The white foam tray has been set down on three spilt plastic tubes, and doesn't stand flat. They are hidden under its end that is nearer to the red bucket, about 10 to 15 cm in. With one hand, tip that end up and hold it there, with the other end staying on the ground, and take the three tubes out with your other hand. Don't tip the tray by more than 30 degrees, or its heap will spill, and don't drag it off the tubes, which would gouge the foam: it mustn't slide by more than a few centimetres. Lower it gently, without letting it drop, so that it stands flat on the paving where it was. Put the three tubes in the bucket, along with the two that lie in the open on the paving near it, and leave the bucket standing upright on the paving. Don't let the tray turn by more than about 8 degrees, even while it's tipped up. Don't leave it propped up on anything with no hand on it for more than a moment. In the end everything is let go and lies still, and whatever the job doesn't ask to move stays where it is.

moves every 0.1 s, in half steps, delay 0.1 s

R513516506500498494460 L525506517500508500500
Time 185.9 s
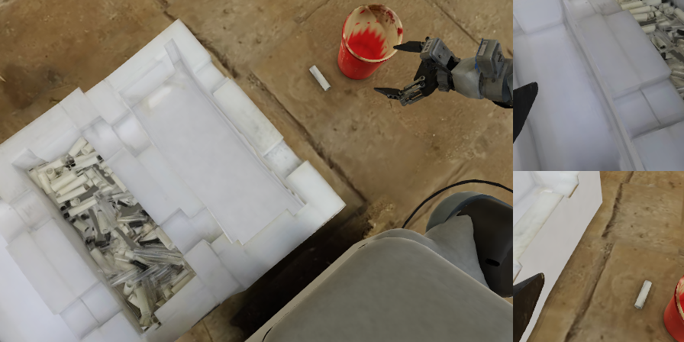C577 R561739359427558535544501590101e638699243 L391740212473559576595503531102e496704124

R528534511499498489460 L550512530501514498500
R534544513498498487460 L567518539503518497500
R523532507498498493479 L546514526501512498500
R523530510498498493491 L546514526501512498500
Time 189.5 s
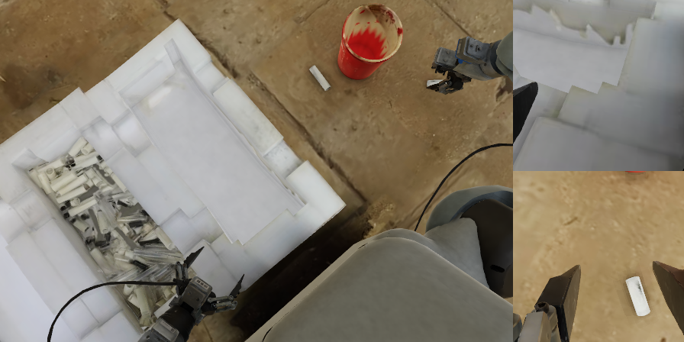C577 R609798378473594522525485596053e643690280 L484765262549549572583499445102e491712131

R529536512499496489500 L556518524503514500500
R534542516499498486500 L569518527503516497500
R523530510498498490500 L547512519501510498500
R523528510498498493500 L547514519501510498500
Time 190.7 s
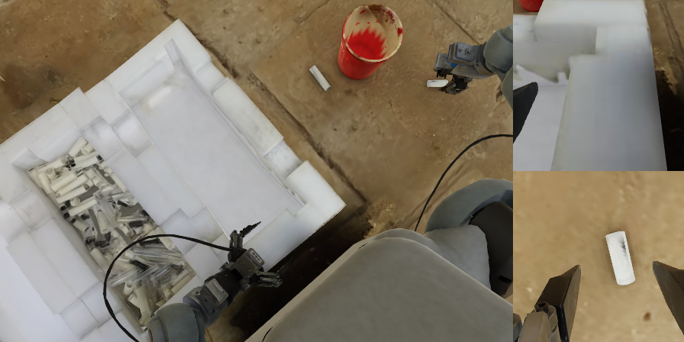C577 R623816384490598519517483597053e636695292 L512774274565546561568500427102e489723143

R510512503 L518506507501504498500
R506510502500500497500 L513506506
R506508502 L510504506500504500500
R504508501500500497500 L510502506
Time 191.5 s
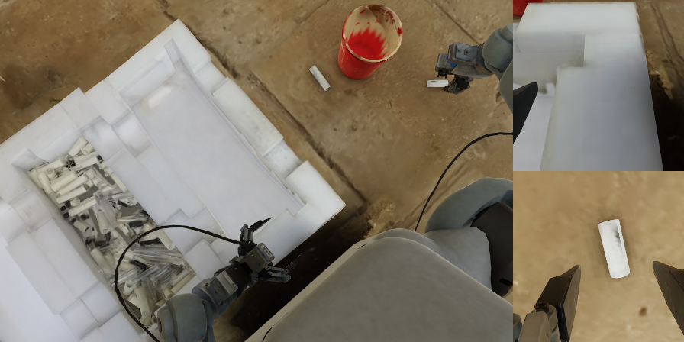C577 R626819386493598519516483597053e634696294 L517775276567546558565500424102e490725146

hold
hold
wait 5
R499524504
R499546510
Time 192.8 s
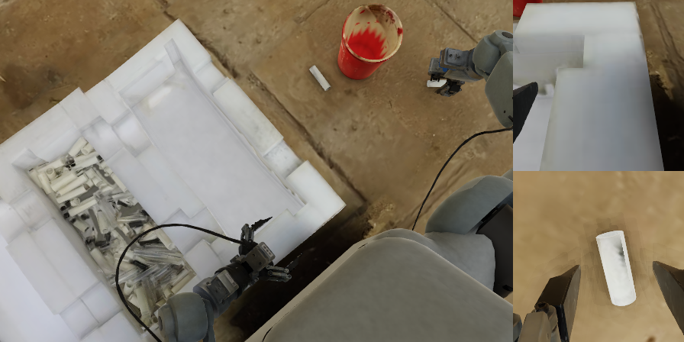C577 R625830388493598519516482597053e626704299 L517775276568546558565500424102e488725146

R504498501501500498460
R504498501501500498476
R504498501500500500481
R503498503500500500481
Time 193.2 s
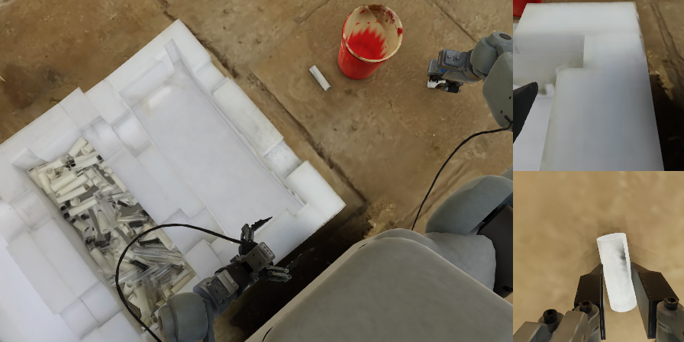C577 R625831388494598519516483597020e625704299 L517775276568546558565500424102e488725146

R503498503500500500481
R504462498
R504428495
R506408500
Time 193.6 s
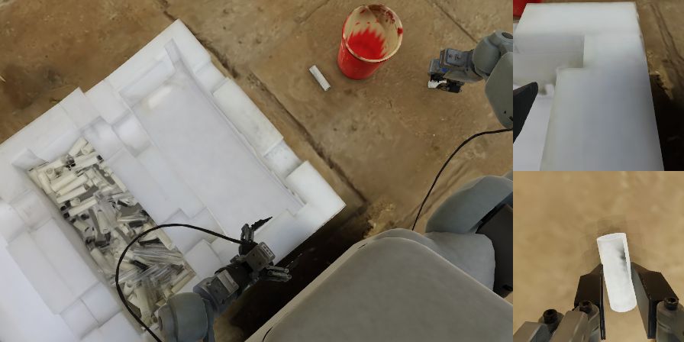C577 R625830387493598518517483597020e626704298 L517775276568546558565500424102e488725146

R497408500
R498444499
R497478503
hold
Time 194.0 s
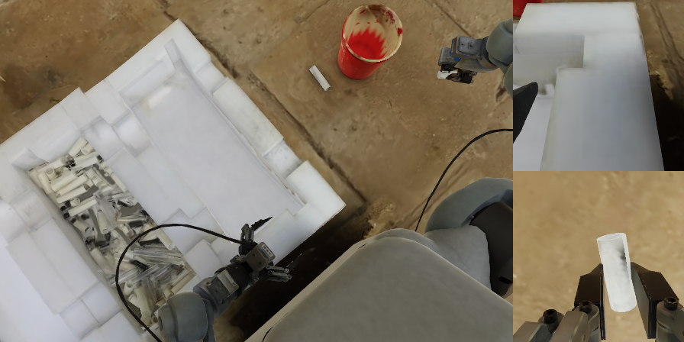C577 R626814387493598519516482597020e636693294 L517775276568546558565500424102e488725146

hold
hold
R481478507 L500504503496502505500
R460458516499502502490 L500508506491502511500
R447444525499502504490 L499504510491502513500
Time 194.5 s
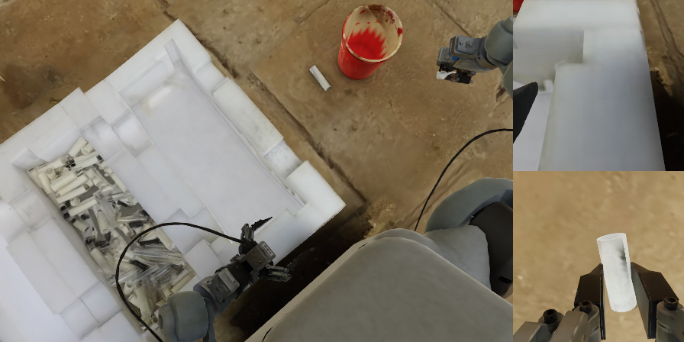C577 R624812387494598518517484597020e637693294 L517777276567549556565500424102e488725147

R466464518 L503498508496502507500
R467466517 L503498508498502506500
R459458517500502503490 L500506506492502509500
R445444527500500506490 L501502511492502512500
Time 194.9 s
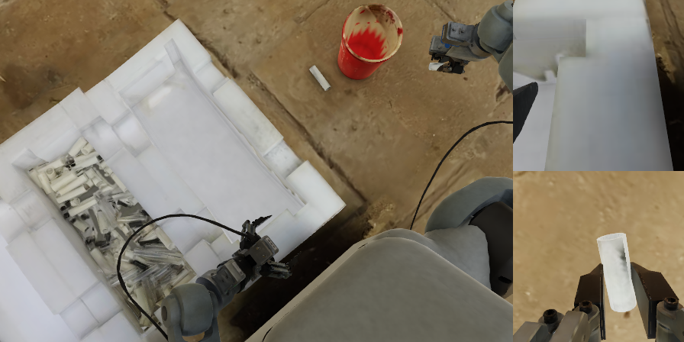C577 R616804390492598517519485597020e637690296 L517778277564556553564500423102e486727149

R466464518 L502498510496502507500
R465466520500500503490 L503498508496502507500
R455462519 L499506507492500512500
R441452529502502504490 L504502511492502512500
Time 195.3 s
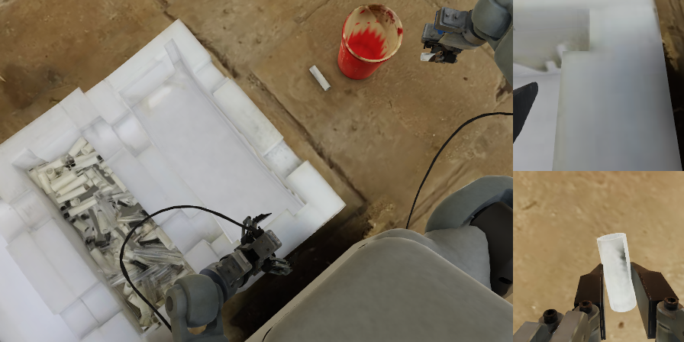C577 R609796393490598516520486597020e637689299 L517780279560564549563500423102e485728152

R437460527 L505510510492502509500e480510520
R435468526499502504490 L503520508493502508500e483508517
R435472526 L503526503496502507500
R436478529499500504490 L503528503495502506500
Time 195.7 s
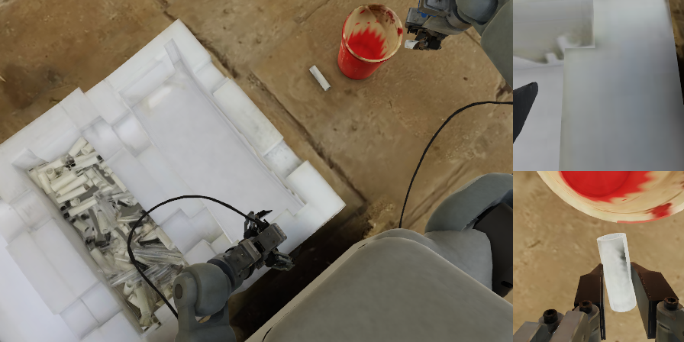C577 R596789398488598516522487597020e634689303 L517783280556570545563501422102e482730156

R431486528499500504490 L505528504495502506500
R437490527500502503490 L503526505495500506500
R457496516 L504516501
R467498514500502503490 L503512503499500502500
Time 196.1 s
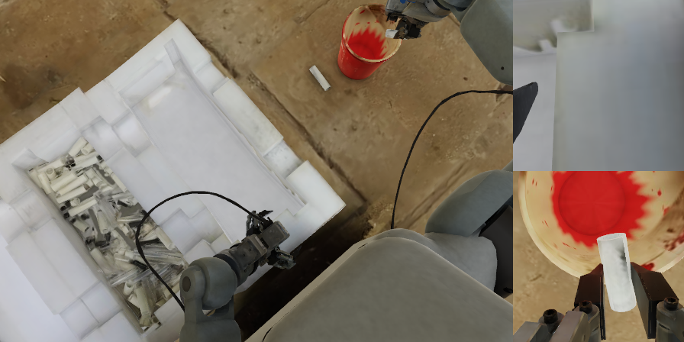C577 R584786403486598515523488597020e628691309 L518788281553574542562500422102e482731158

R470498514 L502514501497500503500
R467498511497502503490 L502514501
R472498511 L503510503500502503500
R478500510 L500508503
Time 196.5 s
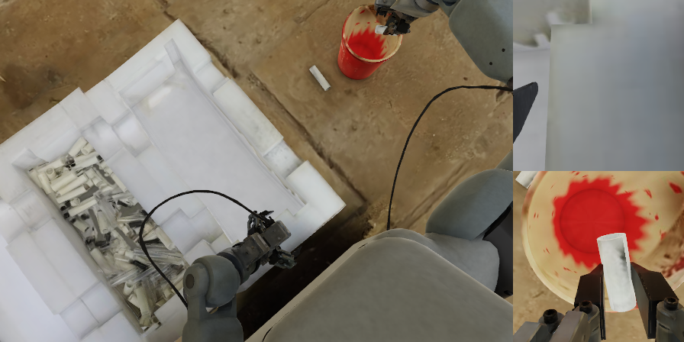C577 R578786405484598515524489597020e625693312 L518791281552575541562500422102e482731159

R484500507 L503506503499500502500
R488500505 L502506501
R488500505 L503504503
R489500504e487514500 L500504503
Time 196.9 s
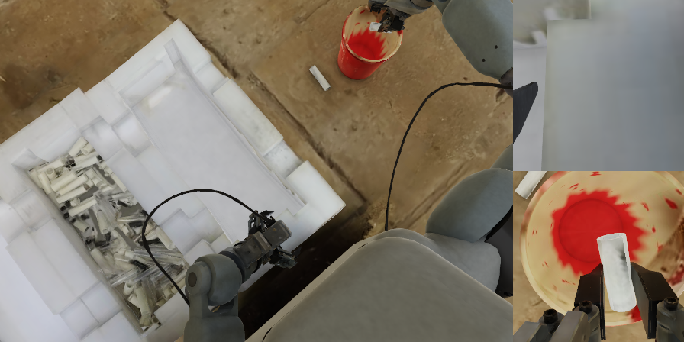C577 R575786407484598515524489596020e622694313 L518792281551576540562500422102e482732160

R489500504e487514500 L500504503499500502500
R486498507 L502504501
R492496506
hold
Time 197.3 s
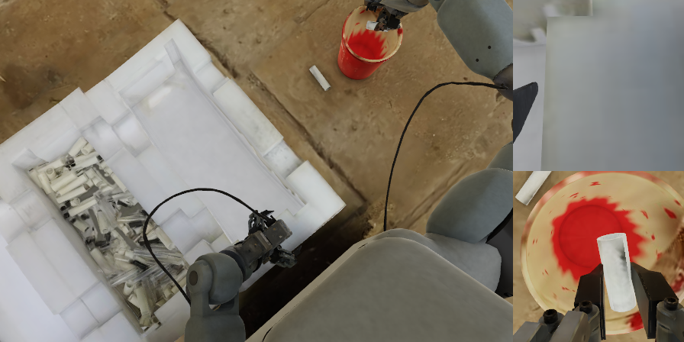C577 R573785408484598515524489596020e620696314 L518793281550577540562500422102e482732161

hold
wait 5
R500530503 L500500500500500500492
R499560504 L500500500500500500492
R500562500 L500500500500500500484
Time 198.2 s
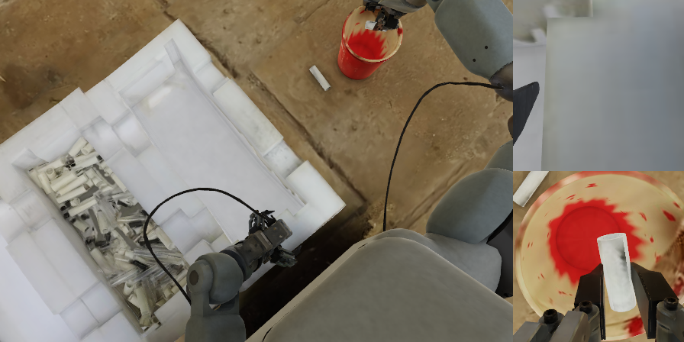C577 R572789408484598515524489596020e619698314 L518793281550577540562500422098e482732161

R503560503 L500500500500500500484
R505564510 L499500502502500501484
R502560501 L493500505502500501484
R503560503 L492500506502500501484
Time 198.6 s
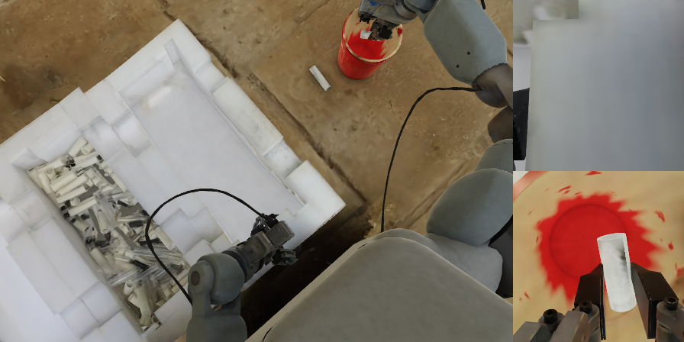C577 R572802409484598515524489597020e612703315 L520793280551576539561499421083e483732160

R502564510 L492500506502500501492
R502560504 L490500505502498501492
R503560503 L490500505502498501492
R505564507 L490500505
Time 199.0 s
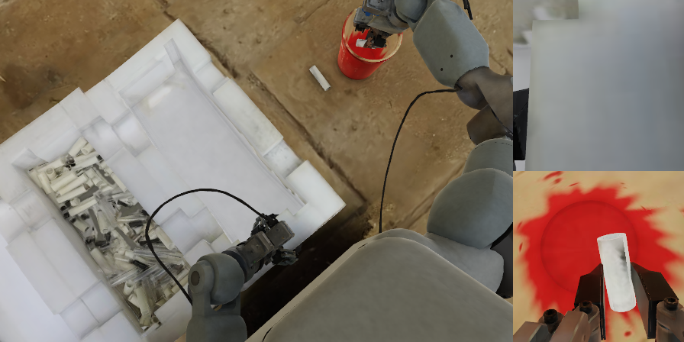C577 R572814410484598515524489597020e605707316 L520793280551576539561499421083e483732160

R503558503 L490500505
R506530500499502502517 L490500505
R506506502499502502517 L490500505
R503500503500502500515 L490500505
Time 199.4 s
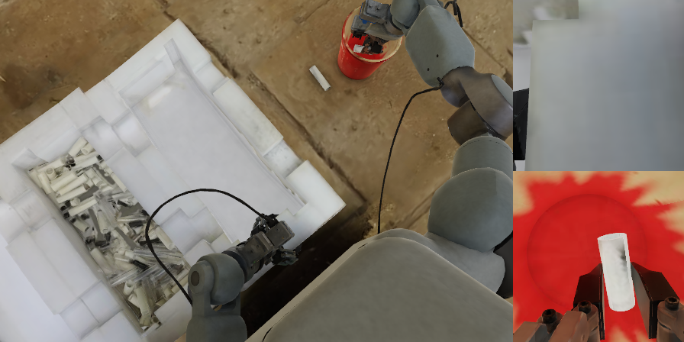C577 R572823410484598514524490597021e598709318 L520793280551576539561499421083e483732160

R500498503502500501506 L492500506
L492500506
L490500505
L490500505
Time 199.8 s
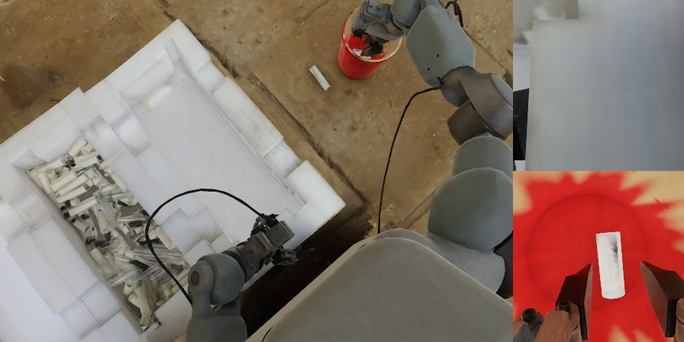C577 R572823410484598514524490596036e599709318 L520793280551576539561499421083e483732160

L490500505
R503468500 L490500505
R503438500 L490500505
R502422501 L490500505
R494446500 L490500505
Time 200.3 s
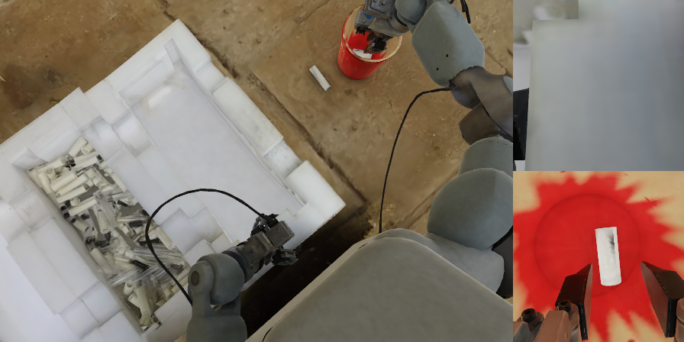C577 R573817410484598514525490596036e603708317 L520793280551576539561499421083e483732160

R495450496 L490500505
R500438494e529490488 L492500506
R503426500e533486489 L492500506
R496446502 L490500505
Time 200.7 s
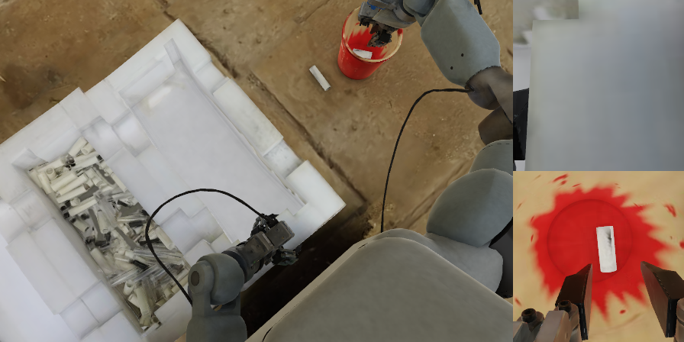C577 R573804409483598514525490596036e611705314 L520793280551576539561499421083e483732160

R497456500 L490500505
R498462496 L490500505
R501462498 L490500505
R501470498 L490500505
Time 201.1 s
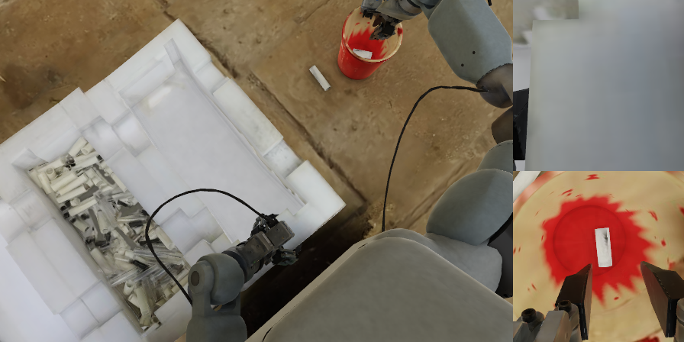C577 R572796409483597515525490596036e615702314 L520793280551576539561499421083e483732160

R501476498 L490500505
R500480500 L490500505
R500484500 L490500505
R501486498 L490500505
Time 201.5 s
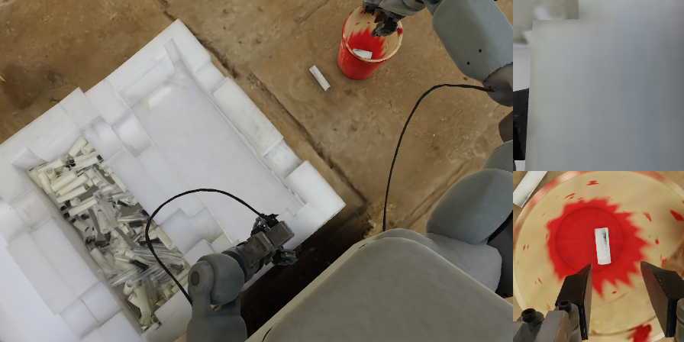C577 R572790408483597515524490596036e617700313 L520793280551576539561499421083e483732160

R503486500 L490500505
R503486500 L490500505
R501488498 L492500506
R501492498 L492500506
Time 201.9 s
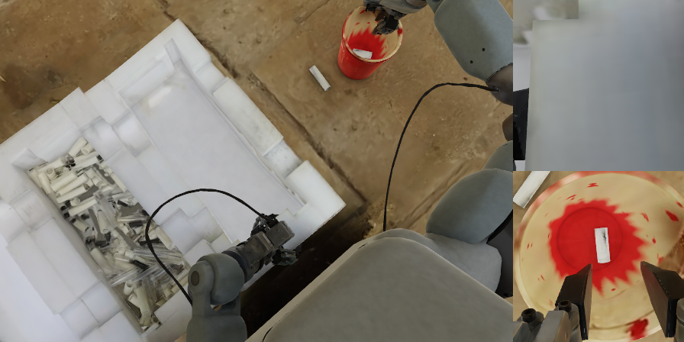C577 R572788408483597515524490596036e618699313 L520793280551576539561499421083e483732160

R500496500 L490500505
L490500505
L490500505
L490500505
L490500505
L490500505
L490500505
L490500505
L490500505
L490500505
L490500505
L490500505
L490500505
R491500477499494507516 L493486499
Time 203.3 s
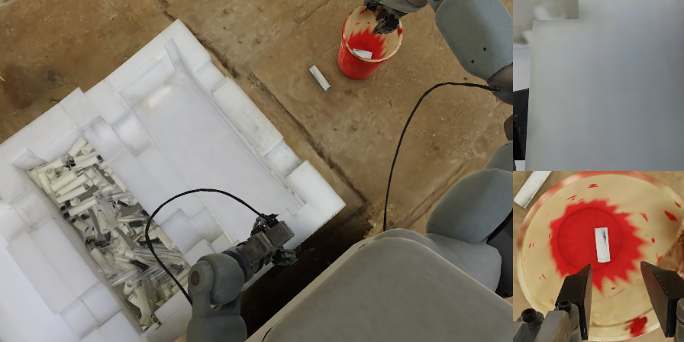C577 R572787408483597515524490596036e619699313 L520793280551576539561499421083e483732160

R481502452498490517516 L494474495503500500490
R478506439497488521512 L489446491507500495490
R476506439497486521500 L490422494509500492490
R476506445497488519500 L489408498512500492490
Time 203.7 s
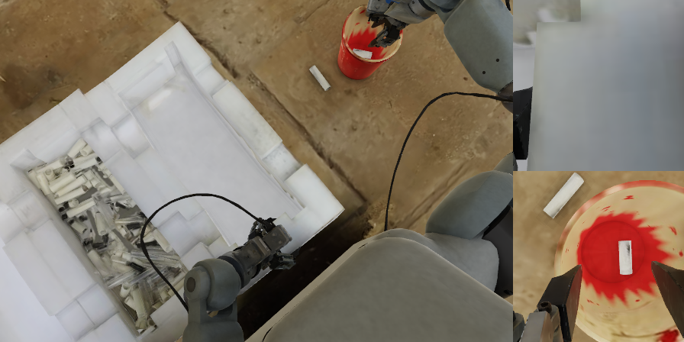C577 R568787399471595512519494598052e623700307 L518789277552576539562499421082e482730157

R479506451497490516500 L487402502513500490490
R483504459498492514500 L487412502513500490490
R484504457498492514500 L487414500512500492490
R483504456498490514500 L485412495512500492490
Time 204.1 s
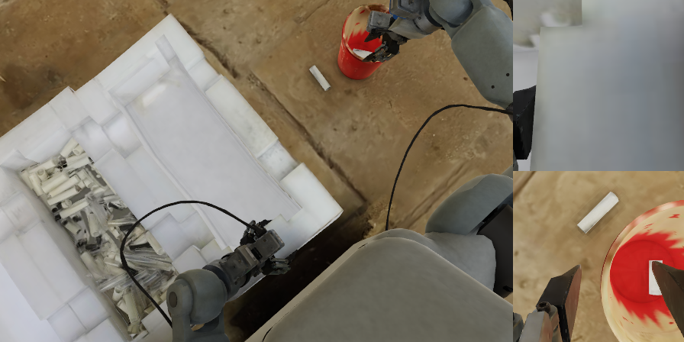C577 R565788391461592508513496599052e626701302 L515777275555571543562499421082e480728153

R483504459498490514500 L485416495512500492490
R483504459498492514500 L484416494512500492490
R483504456497492516500 L482414490512500492490
R484504457498492514500e514498481 L482418493512500492490e469482478
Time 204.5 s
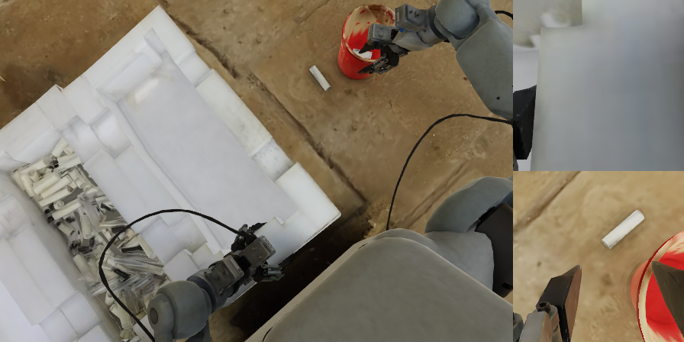C577 R561788384451587505506498600052e628703296 L512764272559566546562499421082e478726149

R484504460498492514500e513494482 L481420492512500492490e461478477
R485504456497490513500 L479418487511500494490
R486506459497490513500 L481422489511500494490
R486506459498492514500 L479424487511500494490
